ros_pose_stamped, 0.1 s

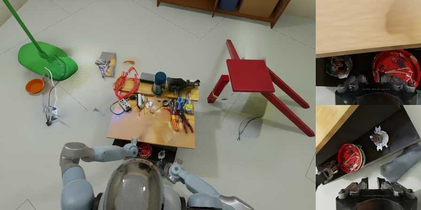R 294 -56 149, 32 39 -87, -55 -67 -50, 20. L 424 106 63, 34 -5 -94, -19 -98 -1, 21. Camera 2 -42 1514, 49 0 -87, 5 -100 2
right_pose: {position: {x: 0.2940, y: -0.0555, z: 0.1485}, orientation: {x: -0.908, y: 0.329, z: -0.088, w: 0.244}}
right_gripper: {position: 0.0198}
left_pose: {position: {x: 0.4245, y: 0.1055, z: 0.0630}, orientation: {x: 0.980, y: -0.096, z: 0.174, w: 0.010}}
left_gripper: {position: 0.0213}

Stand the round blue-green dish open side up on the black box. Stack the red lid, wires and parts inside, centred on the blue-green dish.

right_pose: {position: {x: 0.2938, y: -0.0555, z: 0.1486}, orientation: {x: -0.908, y: 0.329, z: -0.087, w: 0.243}}
right_gripper: {position: 0.0204}
left_pose: {position: {x: 0.4079, y: 0.1058, z: 0.0990}, orientation: {x: 0.980, y: -0.096, z: 0.175, w: 0.015}}
left_gripper: {position: 0.0223}
